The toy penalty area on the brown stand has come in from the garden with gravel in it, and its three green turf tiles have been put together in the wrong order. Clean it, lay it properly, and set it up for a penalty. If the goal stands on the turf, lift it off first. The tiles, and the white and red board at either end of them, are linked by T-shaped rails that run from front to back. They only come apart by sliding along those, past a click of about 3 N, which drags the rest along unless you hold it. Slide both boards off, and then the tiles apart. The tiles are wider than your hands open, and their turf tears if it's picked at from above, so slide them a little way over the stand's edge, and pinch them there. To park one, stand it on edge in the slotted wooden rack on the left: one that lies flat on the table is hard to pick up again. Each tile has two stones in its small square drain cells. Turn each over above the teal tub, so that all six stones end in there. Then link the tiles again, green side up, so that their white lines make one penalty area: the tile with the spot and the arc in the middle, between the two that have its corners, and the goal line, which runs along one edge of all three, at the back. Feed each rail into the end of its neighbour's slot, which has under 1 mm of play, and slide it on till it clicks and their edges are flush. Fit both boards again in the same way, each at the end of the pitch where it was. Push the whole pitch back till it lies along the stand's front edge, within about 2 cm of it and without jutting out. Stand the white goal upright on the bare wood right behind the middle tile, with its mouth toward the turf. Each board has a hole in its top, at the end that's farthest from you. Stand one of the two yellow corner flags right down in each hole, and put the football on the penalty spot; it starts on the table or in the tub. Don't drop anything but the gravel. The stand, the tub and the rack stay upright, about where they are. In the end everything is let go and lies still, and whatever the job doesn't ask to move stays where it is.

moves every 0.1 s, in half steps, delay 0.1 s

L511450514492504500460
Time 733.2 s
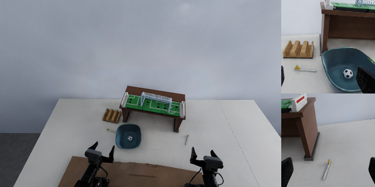C548 R592700317512525596599505486100 L452704324523526594597499477100

L523400527486508503460
L538362550484510503460
L547356568484510501474
L558374583484510503487
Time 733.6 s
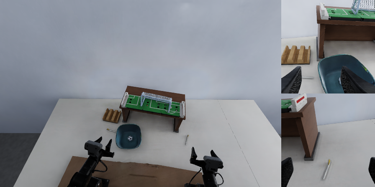C548 R592700317512525596599505486100 L456686331526534590596499472044

L566386591484508503500
L577404600486504503500
L583416608488500505500
L593434612490500504500
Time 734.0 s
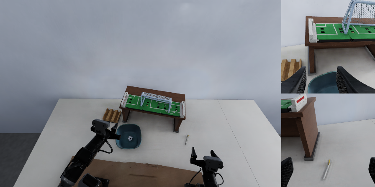C548 R592700317512525596599505486100 L469668347529542586595498468041

L601446611490500504500
L611464607492498504500
L617478605492498504500
L613492597
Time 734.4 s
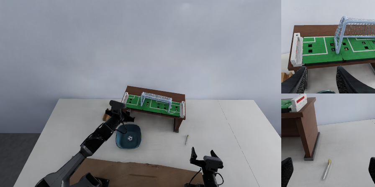C548 R592700317512525596599505486100 L487663365528549583595500468041

L606502591498498502500
L576518582
L552528576
L526518547
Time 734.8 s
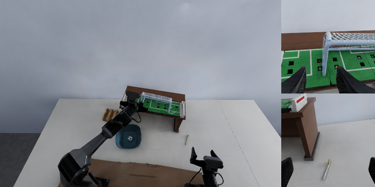C548 R592700317512525596599505486100 L501667379526552581595501469041

L513502525
L503488512
L502482510506498496500
L502484508
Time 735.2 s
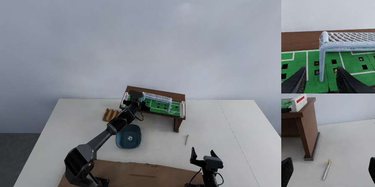C548 R592700317512525596599505486100 L503669382526552581595501469041

L502486508
L504488506
L504490506
L504490506
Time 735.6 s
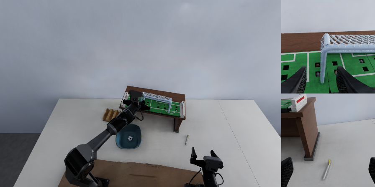C548 R592700317512525596599505486100 L502668382525552582595501470041

L504490504
L504490504
L504490504
L504490506
L504490506
L504490504
L504490504
L504490504
L504490504
L504490504
L504490504
L504492504
L502496502
hold
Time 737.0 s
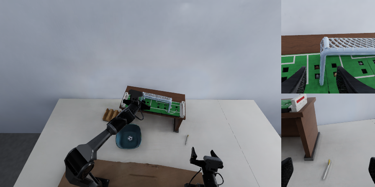C548 R592700317512525596599505486100 L503667382526550582595501470041

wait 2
L505506514
L507510526
L505508526
L503508524
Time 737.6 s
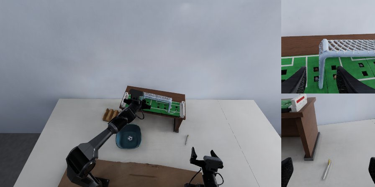C548 R592700317512525596599505486100 L504668385526550583595500470041

L503508520
L503508518
L503506512
L503506512
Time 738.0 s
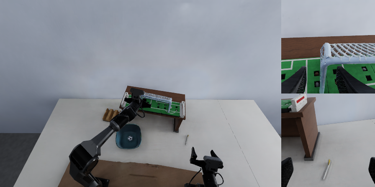C548 R592700317512525596599505486100 L504670388526550583595501470041

L503504514
L503506516
L503506512
L502504506500498500460
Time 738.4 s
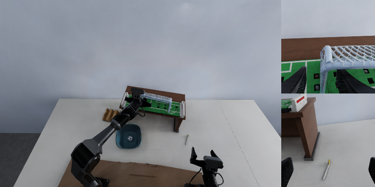C548 R592700317512525596599505486100 L505671390526550583595501470041

L500500504500498500460
L500498502500500500475
L498498500500500500492
L498500500500500500492
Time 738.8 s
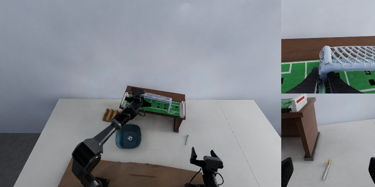C548 R592700317512525596599505486100 L505671391525550583595501470009

L500498500500500500492
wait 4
L500480504
L500462508
L500462536500496500492
L499470560500492498492
L496488552498492498492
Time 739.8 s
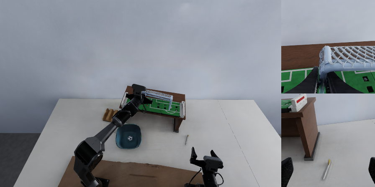C548 R592700317512525596599505486100 L507665396525549584596502471009

L495500558496492500492
L495502568496492498492
L495498570498490498492
L495502570498490498492
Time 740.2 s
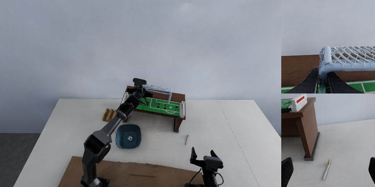C548 R592700317512525596599505486100 L507666407521550584597502475009

L497502564498492498492
L494502552500494498492
L494510532
L495518516
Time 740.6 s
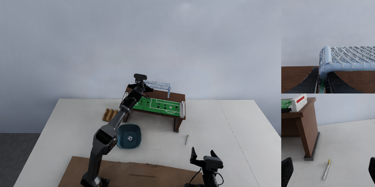C548 R592700317512525596599505486100 L507668417518550585598502478009

L498520506
L500520502
L498516500
hold
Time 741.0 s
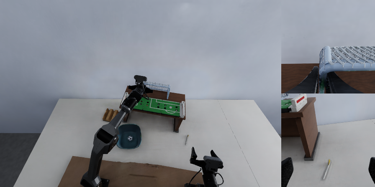C548 R592700317512525596599505486100 L507674418517552584598502479009

L496494498
L496498498
L496502496
L496506496
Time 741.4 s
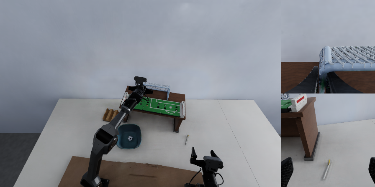C548 R592700317512525596599505486100 L507675418518550584598501479009

L496504496
L496502498
L496502498
L496502498
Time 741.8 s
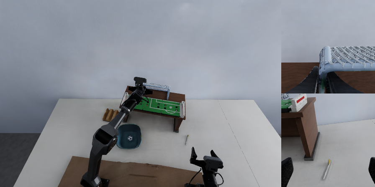C548 R592700317512525596599505486100 L507675418518549585598501478009

L496504498
L496504498
L496502498
L496502498
L496502498
L496502498
L496502498
L496504498
L496504498
L496502498
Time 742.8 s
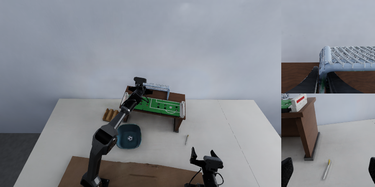C548 R592700317512525596599505486100 L507675418518549585598501478009

L496502498
L496502498
L496504498
L496502498
L496502498
L496502498
L496502498
L496502500
L496502498
L496502498
L496502500
L496502500
L498502500498498500532
L498502500498498500532
L496502500498498500524
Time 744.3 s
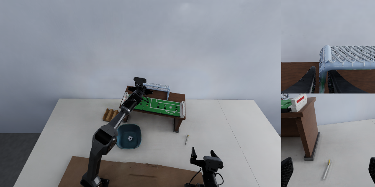C548 R592700317512525596599505486100 L507675417518549585598501479035

L498502500498498500505
hold
hold
hold
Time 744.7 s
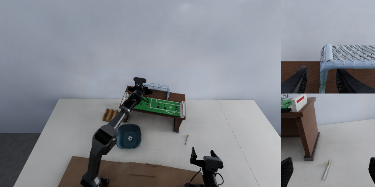C548 R592700317512525596599505486100 L507675417518550585598501479040

R491464522484496505460 L495486476
R484428545468494510460 L490474452
R478400583462496510460 L467470438498500502500
R479404599466496510468 L453470430498502502500
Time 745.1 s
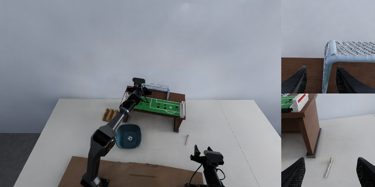C548 R590691322508539592599506488054 L503673412516551584598501480040

R484438581476502505480 L466480452
R478454593480506497493 L442498455496504502494
R475458615482510493500 L412514450494504502494
R463460642486512491500 L387526435492502502500
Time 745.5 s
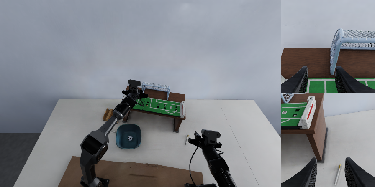C548 R585681338507552585599507487035 L493672403516554582598502480035

R453468650492510490500 L382528426494500500500
R449486641496510490500 L401530433496500500500
R446500633498508490500 L417532442
R469508604502506494500 L455528480
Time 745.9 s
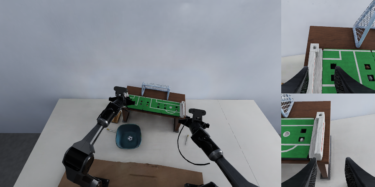C548 R576680362514557581598501482035 L474678391514558580598501481035

R490516581502504496500 L484524511
R502510546 L503512520
R505498526 L505508514
R507490512 L504504506
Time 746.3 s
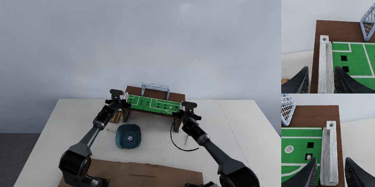C548 R573684371515558580598500482035 L472680392515558580598501481035

R506488508 L502502504
R506490508 L502502504
R506490508 L502502504
R506490508 L502502504
R506490508 L502502504
R506490506 L502504502
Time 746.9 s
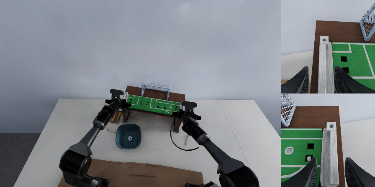C548 R574683371515557580598500481035 L472680393515557581598501480035

R506490506 L502504502
R506490508 L502504500
R506490508 L502504500
R506490506
R506490506 L502504500
R506490508
R506490508
R506490506
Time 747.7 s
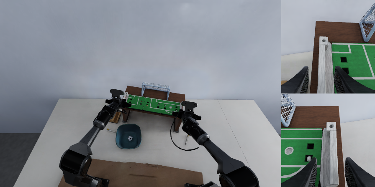C548 R574683372515557580598500481035 L472680393516557581598501480035

R504490506
R506490506
R506490506
R506490506
R506490506
R506490506
R504490506
R502494504
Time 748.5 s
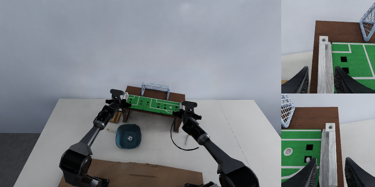C548 R574683372516557581598499481035 L472681393516557581598501480035

R500496504
hold
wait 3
R502512506 L500510508498498500500
R505522512 L503522514
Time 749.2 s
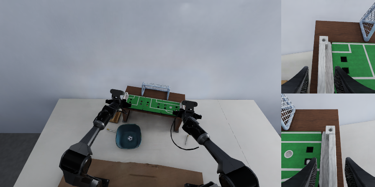C548 R574682373516556581598499481035 L472681393516557580598501480035

R507532516 L503530518
R507538516 L505530522
R507542516498502498500 L505530520
R507542516 L503532520
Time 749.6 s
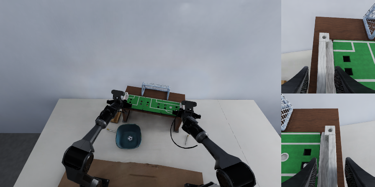C548 R575687376516556582598499481035 L473686396515558580598501481035

R506530508 L501520514
R504518502 L500508508
R502510498
R502508496 L498496502
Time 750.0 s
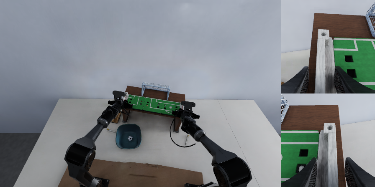C548 R575690378517555582598499481035 L474689397515558580598501480035

R502508496498500500495 L498498502500498498495
R502506496498500500495 L498498502500498498495
R502506496498500500495 L498496502502500500495
R504508494498500500495 L498496500502500500495
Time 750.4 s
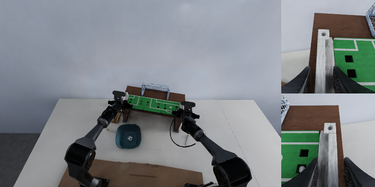C548 R575690378516555582598499481030 L474689397515558580598501481029

R504508494498500500495 L498496500500500500495
R502508494498500498495 L496498500500498500495
R502506494498502498495 L496496500500498500495
R502506494498502498495 L496496500500498500495
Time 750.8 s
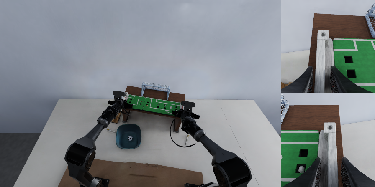C548 R575690378516555582598500481023 L474689397515558580598501481021

R502506494498502500495 L498498500500500500495
R500506494498500500495 L498498500500500500495
R500506494498500500495 L498496500500498500495
R502506494498500498495 L498496500500498500495
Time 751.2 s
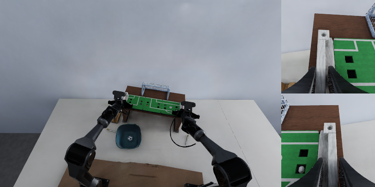C548 R575690378516555582598500481017 L473689398515558580598501481014

R502506494498502498495 L498498500500498498495
R502506494498502498495 L496498500500500500495
R502506494498500500495 L498498500500500500495
R500506494498500500495 L500498500500500500495
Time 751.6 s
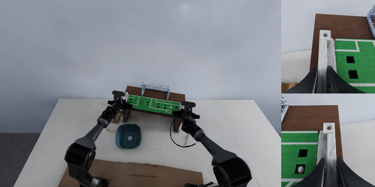C548 R576690378516555582598500480012 L473689398515558580598501481012

R500506494498500498495 L500498500500500500507
R500506494498500498495
R500506494498500500507
R500506494
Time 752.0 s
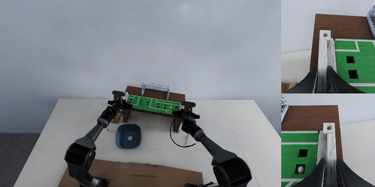C548 R576690378516555582598500480012 L473689398515558580598501481012

R497506480 L497496486
R494506466 L495496472
R494506458 L492498462
R494504458 L490498462
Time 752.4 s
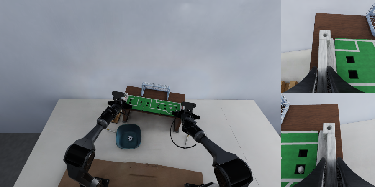C548 R575690375515555582598501481012 L472689395515558580598501481012

R496504462 L492496468
R499504470 L495496478
R501504474 L497496482
R501504474 L497496480
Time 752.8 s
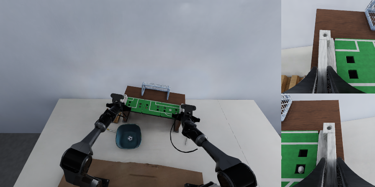C548 R574690372515555582598501481012 L472689391515558580598501481012

R501504472 L495496478
R501502470 L495496478
R501502472 L495496478
R501502478 L497494484
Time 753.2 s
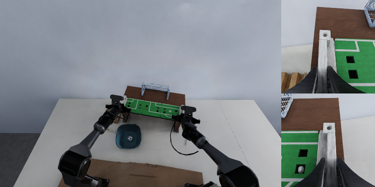C548 R574690369515556582598501481012 L471689388515558580598501481012

R503502484 L498494490
R503502488 L498494494
R503502488 L498494494
R503502488 L498494494
R503502488 L498494494
R504502490 L500494494
R504502490 L498494494
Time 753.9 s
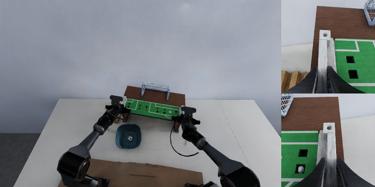C548 R573690368515556582598501481012 L471689388515558580598501481012

R504502492 L498494496
R504502492 L498494496
R504502492 L498494496
R504502492 L498494496
R504502492 L498494496
R504502494 L498494496
R504502496 L498494496
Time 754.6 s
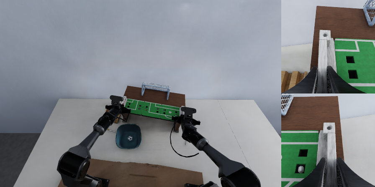C548 R573690367516556582598501481012 L471689388515558580598501481012

R504502496 L498494496
R504502496 L498494496
R504502496 L498496496
R504502498 L498494496
R504502498 L498496496
R504502498 L498496498
R504502498 L498496498
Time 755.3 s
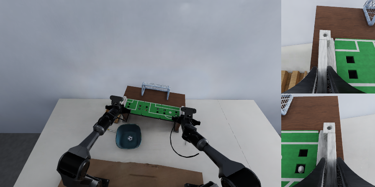C548 R573690367516556582598501481012 L471689388515558580598501481012

R504502498 L498494498
R504502498 L498494498
R504502498 L498496498
L498496498500500500523
L498496498500500500523
L498496498500500500513
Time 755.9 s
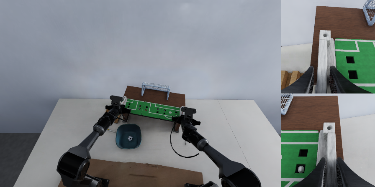C548 R573690367516556582598500481012 L471689388515558580598501481033

L498496498
L498496498
hold
hold
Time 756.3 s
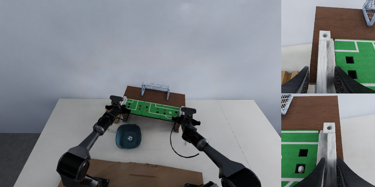C548 R573690367516556582598500481012 L471689387515558580598501481034

L493476480
L490454460
L504446448502508502500
L521448447504516504500
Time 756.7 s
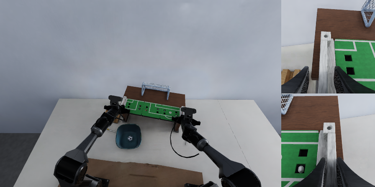C548 R573690367516556582598500481012 L470683383515557580598501481034

L576474454515538513520
L618496460523558521520
L644510459533568526510
L650506457541572526500
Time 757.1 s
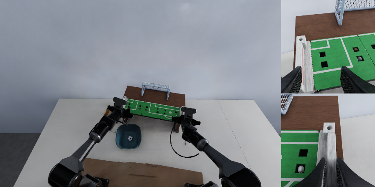C548 R573690367516556582598500481012 L484680375532552579588513455053

L650502449551570528500
L645502443559568529500
L637506443563560529500
L594506461549538522500
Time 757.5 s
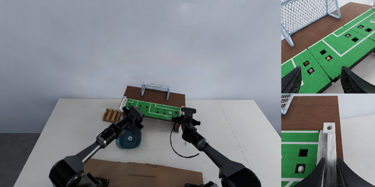C548 R573690367516556582598500481012 L507681366556536574561542433053

L590506466555534523500
L591512470563528529500
L602518465578528538500
L589528470584516546500
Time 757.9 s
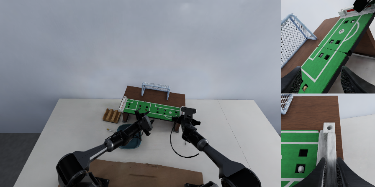C548 R573690367516556582598500481012 L523683361567521571538573443053

L573532474584506548500
L553534479580496548500
L541534482576492548500
L536530498558490537500
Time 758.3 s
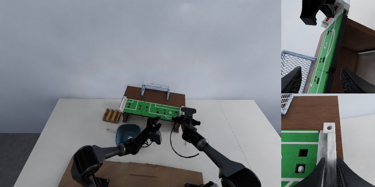C548 R573690367516556582598500481012 L533688357566506575512598482053

L533526512541492528500
L535520530523494515500
L540514542512498505500
L530506533506498500500
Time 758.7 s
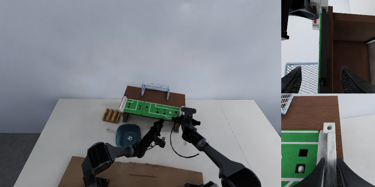C548 R573690367516556582598500481012 L539693360564502577499600499053

L515502519
L504500508
L502500504
L502500504
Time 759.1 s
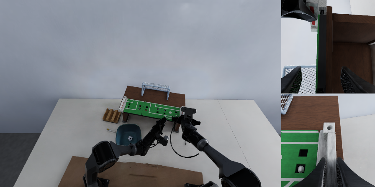C548 R573690367516556582598500481012 L541693362564501577499600499053

L502500504
L502500504
L502500504
L500500504
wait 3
